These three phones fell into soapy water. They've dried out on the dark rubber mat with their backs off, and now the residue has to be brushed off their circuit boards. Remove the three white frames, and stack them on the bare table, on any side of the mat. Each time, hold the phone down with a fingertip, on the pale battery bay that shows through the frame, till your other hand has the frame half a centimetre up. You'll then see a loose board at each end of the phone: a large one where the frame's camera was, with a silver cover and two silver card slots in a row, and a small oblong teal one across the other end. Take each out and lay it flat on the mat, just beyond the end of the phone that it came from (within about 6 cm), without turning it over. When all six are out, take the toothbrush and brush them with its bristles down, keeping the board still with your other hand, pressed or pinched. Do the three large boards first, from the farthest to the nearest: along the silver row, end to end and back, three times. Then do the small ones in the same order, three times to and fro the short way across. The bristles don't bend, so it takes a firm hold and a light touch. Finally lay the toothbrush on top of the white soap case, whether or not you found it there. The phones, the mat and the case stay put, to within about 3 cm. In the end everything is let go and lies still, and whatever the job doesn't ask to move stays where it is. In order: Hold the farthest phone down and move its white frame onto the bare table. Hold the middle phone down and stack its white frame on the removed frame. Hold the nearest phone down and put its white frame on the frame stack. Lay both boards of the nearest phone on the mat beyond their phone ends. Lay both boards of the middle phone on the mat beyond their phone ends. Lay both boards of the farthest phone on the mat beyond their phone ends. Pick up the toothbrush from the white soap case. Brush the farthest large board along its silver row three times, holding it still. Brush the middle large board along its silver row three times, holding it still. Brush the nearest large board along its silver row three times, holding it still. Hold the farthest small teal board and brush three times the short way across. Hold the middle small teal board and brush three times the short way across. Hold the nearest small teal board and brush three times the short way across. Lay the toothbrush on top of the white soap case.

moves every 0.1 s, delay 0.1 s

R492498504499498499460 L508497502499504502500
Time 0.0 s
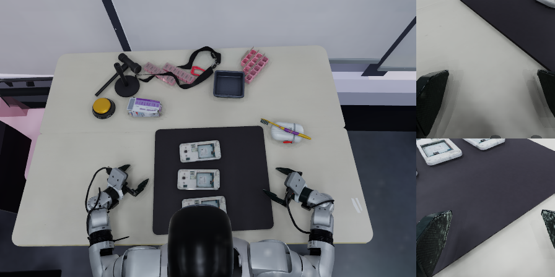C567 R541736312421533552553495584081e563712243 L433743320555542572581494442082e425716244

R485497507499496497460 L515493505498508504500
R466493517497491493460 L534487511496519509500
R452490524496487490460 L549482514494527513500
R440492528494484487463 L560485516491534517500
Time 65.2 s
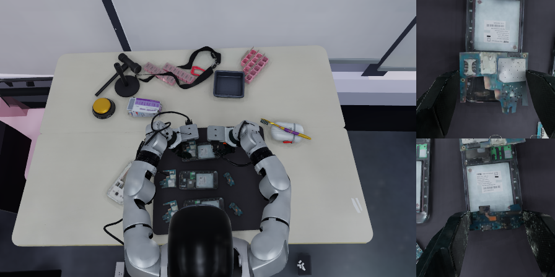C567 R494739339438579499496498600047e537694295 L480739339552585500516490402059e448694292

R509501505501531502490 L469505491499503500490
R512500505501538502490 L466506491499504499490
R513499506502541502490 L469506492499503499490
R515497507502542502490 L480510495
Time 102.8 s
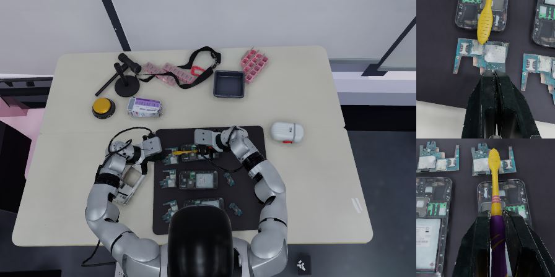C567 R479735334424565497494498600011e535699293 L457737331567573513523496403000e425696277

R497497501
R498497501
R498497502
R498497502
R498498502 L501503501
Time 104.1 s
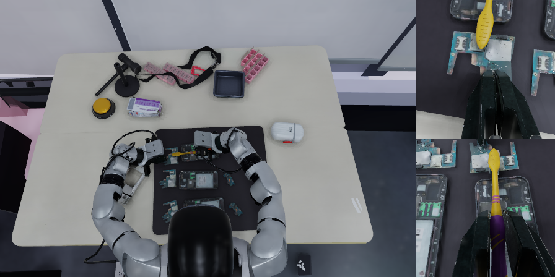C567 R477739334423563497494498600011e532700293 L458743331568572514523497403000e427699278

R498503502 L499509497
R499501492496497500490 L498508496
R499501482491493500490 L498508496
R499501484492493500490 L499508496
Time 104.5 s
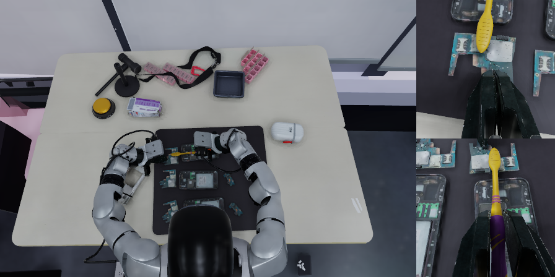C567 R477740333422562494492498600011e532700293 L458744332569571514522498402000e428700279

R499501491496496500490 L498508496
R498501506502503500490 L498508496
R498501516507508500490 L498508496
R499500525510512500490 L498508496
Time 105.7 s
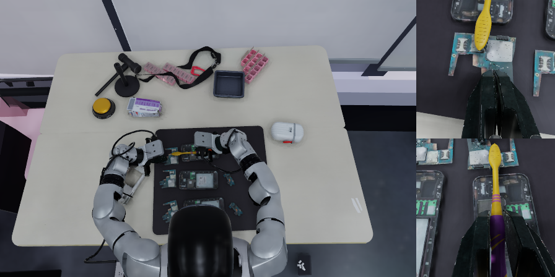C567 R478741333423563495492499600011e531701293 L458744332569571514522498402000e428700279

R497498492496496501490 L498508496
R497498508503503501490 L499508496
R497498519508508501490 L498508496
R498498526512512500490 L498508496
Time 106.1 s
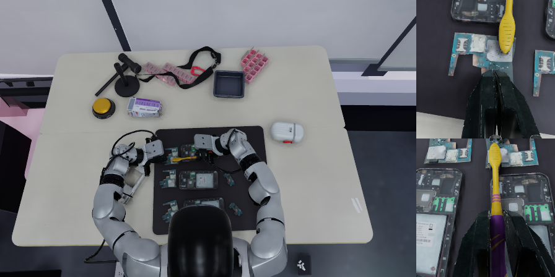C567 R478741331423563490489502599011e531701293 L458744332569571514522498402000e428700279

R499497528512513500490 L499508496
R499496519508508501490 L498508496
R499497510504504501490 L499508496
R496497495498497502490 L499508496
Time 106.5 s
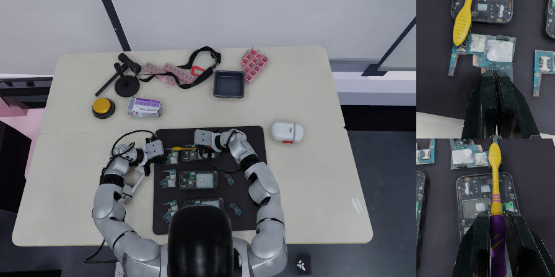C567 R478741339423563506501491600011e531701293 L458744332569571514522498402000e428700279

R495497484493492502490 L498508496
R495497476489489502490 L499508496
R497498474489488501490 L499508496
R497497483493492501490 L498508496
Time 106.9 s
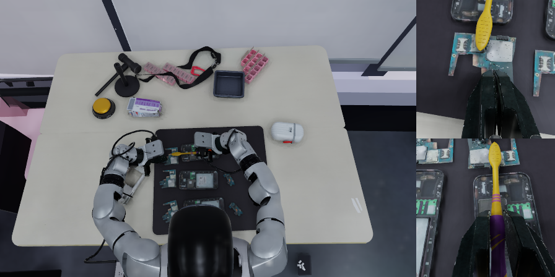C567 R478741333423563494492499600011e531701293 L458744332569571514522498402000e428700279

R497497492497496501490 L498508496
R497497508503503501490 L499508496
R497497519507508501490 L498508496
R498497527511512501490 L498508496
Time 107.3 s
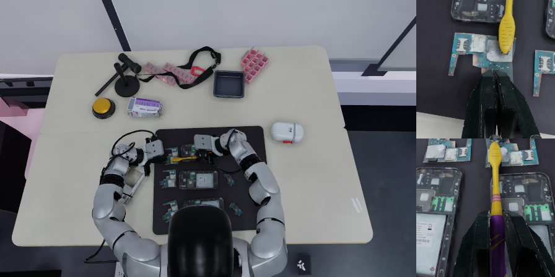C567 R478741331423564490489502599011e532701293 L458744332569571514522498402000e428700279

R499496529512513501490 L499508496
R499496520508508501490 L498508496
R498497510504504501490 L498508496
R497497494498497501490 L498508496
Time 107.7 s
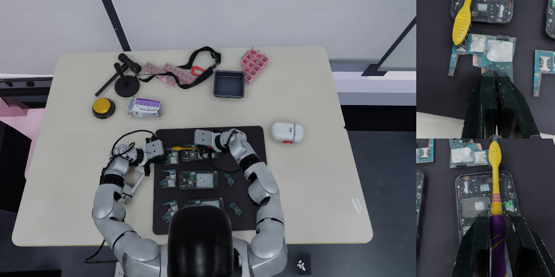C567 R478741339423564506500491600011e531701293 L458744332569571514522498402000e428700279

R496497484493492502490 L498508496
R495497476490489502490 L499508496
R495498474489488502490 L498508496
R495496482493491501490 L498508496
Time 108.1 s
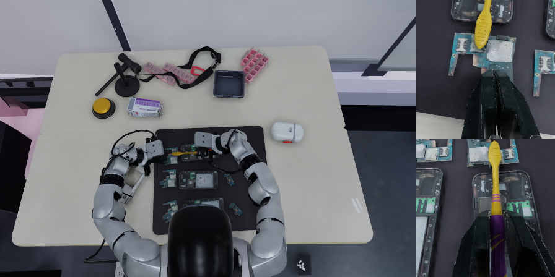C567 R478741333423564495492499600011e531701293 L458744332569571514522498402000e428700279

R496497492496496501490 L499508496
R497496499 L498508496
R497495500 L498508496
R497487501 L499507496
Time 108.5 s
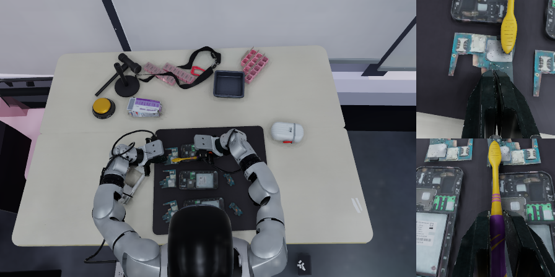C567 R478741330424564487487504599011e532701293 L458744332569571514522498402000e428700279

R496480501 L498507496
R495477500 L498500496
R494477500 L497492496
R494482493501500503490 L495483488498502501500
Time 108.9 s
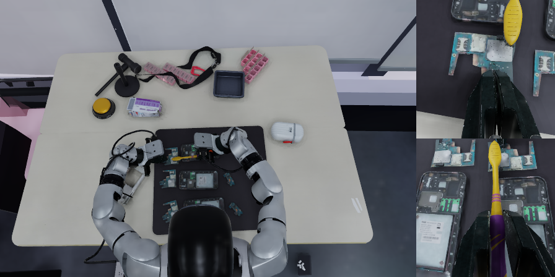C567 R478737330425564487487504599011e534700293 L458743331568572514523498403000e427699278

R492486485503500503490 L496475481499505500500
R490490470505500503490 L496479464500510499500
R487489459506500503490 L499486451500514498500
R487491465505499503490 L503492454501514497500
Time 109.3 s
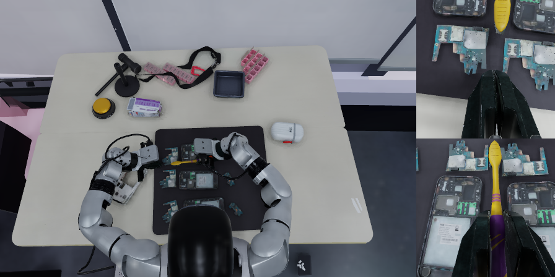C567 R478735323424565489487501599011e540702290 L454739322566575508517495402000e420695272

R490494479504500503490 L504491467502511497500
R493497494503500502490 L505492485503506497500
R496499499 L503494495502503498500
R497498502e497505498 L502495501
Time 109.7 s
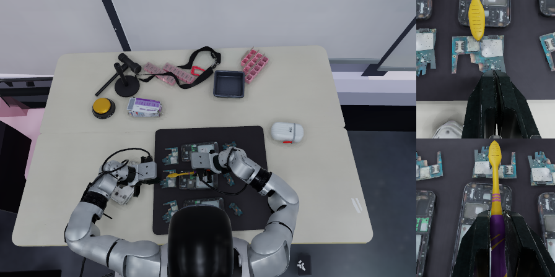C567 R476735315424564491486498599011e545705287 L455738310568573500506495400000e415693264

R497498502 L500497501
R498496503 L500497501
R499495504 L500497501
R498495503 L500497501
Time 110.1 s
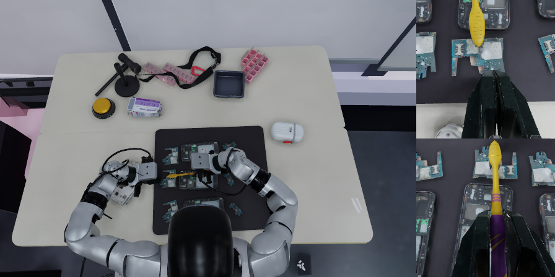C567 R476735314424564491486498599011e544706286 L456738310568573500505495400000e415693264

R498496503 L500497501
R498496503 L500497501
R498495503 L500497501
R498496503
R498496503
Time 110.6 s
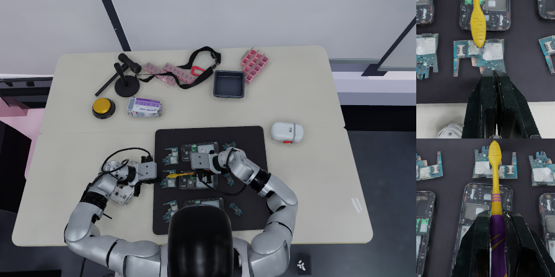C567 R476735314424564491486498599011e544706286 L456737310569573501505496400000e415693264

R498496503
R498496503
R498496503
R498497502
R498498501
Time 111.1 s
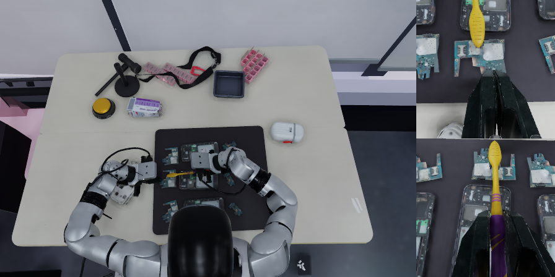C567 R476735315423563491486498599011e544706286 L456737311569573501505496400000e415693264

R499499501
hold
L502504500
L503507500
R500504501500501497490 L505514500
R501508501500501494490 L505520499
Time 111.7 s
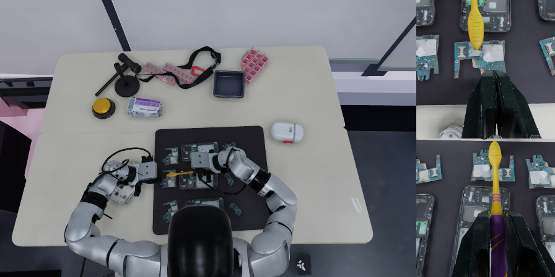C567 R475735315423563491487497599011e544706286 L456737311569572501505496400000e416693264

R502512501500500492490 L503520499
R502514500500500493490 L500518499
R502514500500500495490 L499514498
R501512500 L499512497
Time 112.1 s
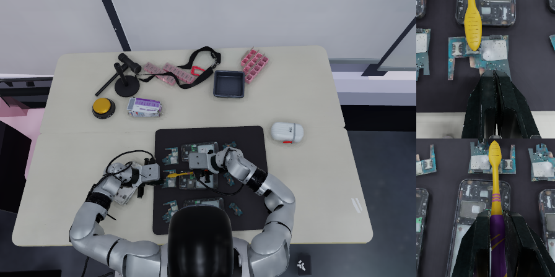C567 R476738315427568492487498599011e543706287 L457743311569572501506496400000e417696265

R501509500 L500508497
R500506499 L500508497
R500503508504504500490 L500508497
R500502517509508500490 L500508497
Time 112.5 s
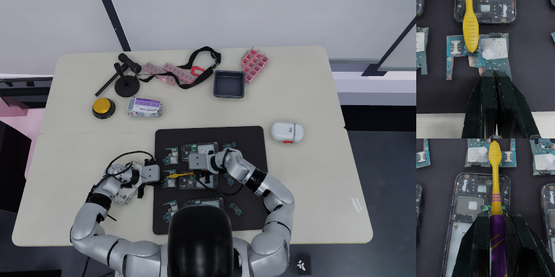C567 R476740316428569493487497599011e542706287 L457744310570572502505498400000e417697265

R500501515507507500490 L500508497
R501501509504504499490 L500508497
R501501493496497499490 L500507497
R501502482492493499490 L500507497
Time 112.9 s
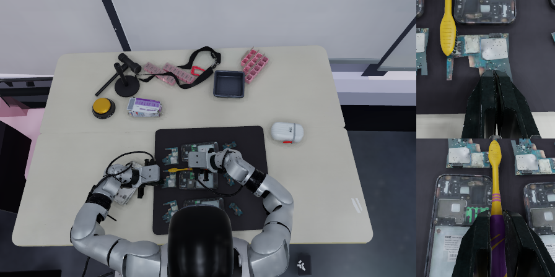C567 R475741320427569501493491599011e542707287 L457744310570572502504498400000e417697265

R501501474488489499490 L500507497
R501502470486488499490 L500507497
R500501478490491499490 L500507497
R501501489495496499490 L500507497
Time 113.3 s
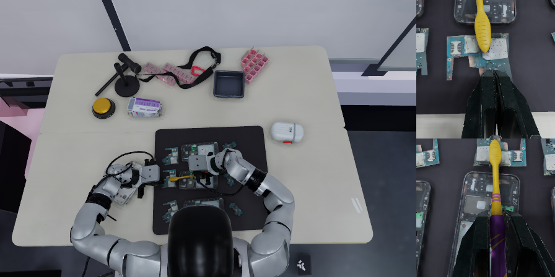C567 R476741313429569486483502598011e542706287 L457744310570572502504498400000e417697265

R500501505503503500490 L500507497
R499501516508507500490 L500507497
R500501524511510500490 L500507497
R501500527512511500490 L500507497
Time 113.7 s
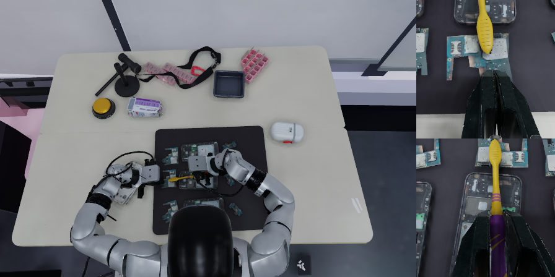C567 R476741314428569490485499599011e542706287 L457744310570572502504498400000e417697265

R501500518508508500490 L500507497
R501500509504504500490 L500507497
R500501493497498499490 L500507497
R500501481491493499490 L500507497
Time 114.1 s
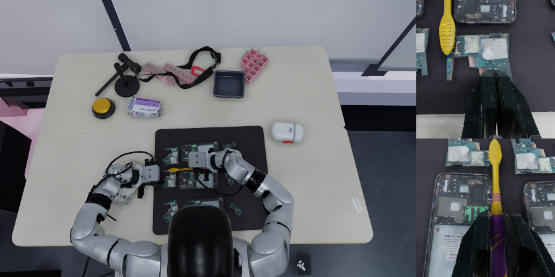C567 R476741320428569502493490599011e542707287 L457744310570572502504498400000e417697265

R500501473487489499490 L500507497
R501501470486488499490 L500507497
R501501480491492500490 L500507497
R501501490495496500490 L500507497
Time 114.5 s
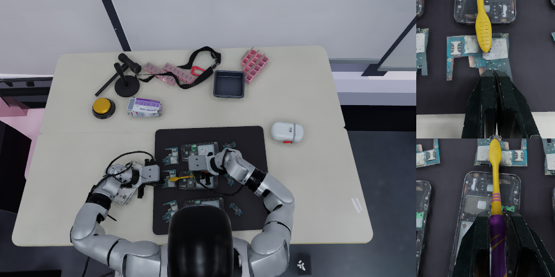C567 R476741313429569486483502598011e542706287 L457744310570572502504498400000e417697265

R499501505503502500490 L500507497
R498502516508507500490 L500507497
R499501524512510500490 L500507497
R500499527512512500490 L501507497
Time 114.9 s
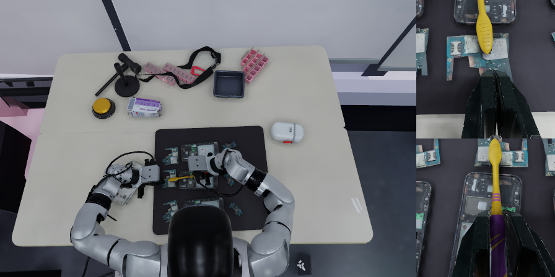C567 R476741314428569490485499599011e542706287 L457744310570572502504498400000e417697265

R501499518508508500490 L501507497
R501500508504504500490 L500507497
R501501492497497499490 L500507497
R500501481492492499490 L500507497
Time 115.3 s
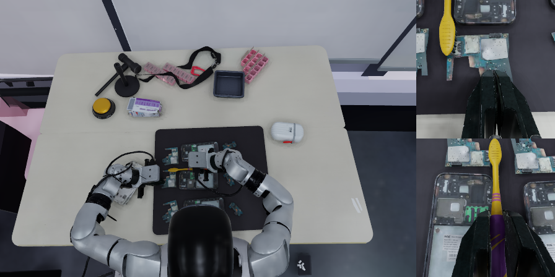C567 R475741320428569502493491599011e542707287 L457744310570572502504498400000e417697265

R500501473488489499490 L500507497
R500501470486488499490 L500507497
R500501479490492500490 L500507497
R500500489495496500490 L500507497
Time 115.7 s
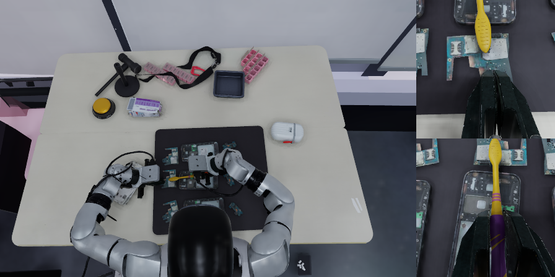C567 R476741313429570486483502598011e542706287 L457744310570572502504498400000e417697265

R500501506503503500490 L500507497
R500501517508507500490 L500507497
R499500524511510500490 L500507497
R500499527512511500490 L500507497
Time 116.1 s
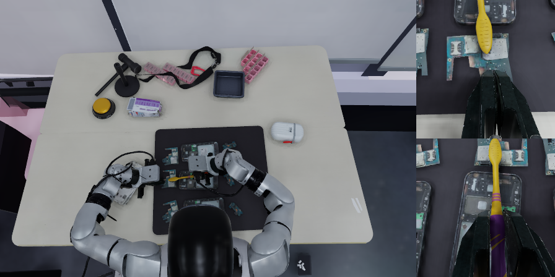C567 R476741314429569490485499599011e542706287 L457744310570572502504498400000e417697265

R501500518508508500490 L500507497
R501501509504504500490 L500507497
R501500502 L500507497
R500498500 L500507497
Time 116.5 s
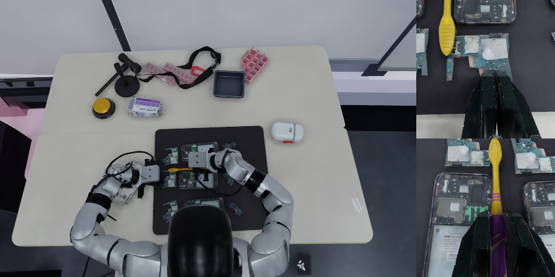C567 R475741320428569502493490599011e542707287 L457744310570572502504498400000e417697265

R500491500 L500507497
R500484500 L500506497
R500481500 L499499497
R500481499 L498491497
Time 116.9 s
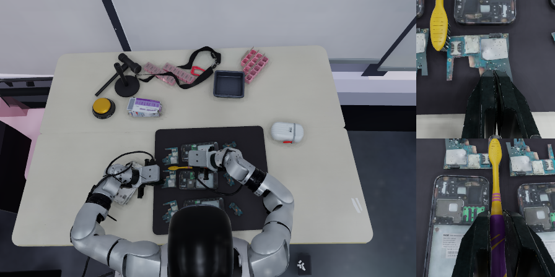C567 R476738321428570503494489599011e542706287 L457744311570572502504498400000e417696265

R500488490499498500490 L499482488498504501500
R501493482498495500490 L500474482499509500500
R501496461496489500490 L506479463500522499500
R503497444495484499490 L509489446500531499500
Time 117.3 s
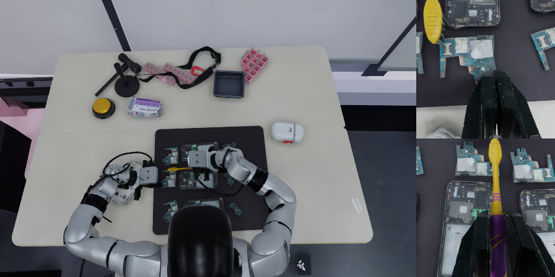C567 R476734317428570500490489599011e544705287 L456739306568574496499496400000e415693263

R502497435494482499490 L512495440500535498500
R502499436494482499490 L509498443501534499500
R501503453495487500490 L507499461501524499500
R501507470497491499490 L503500477500514500500
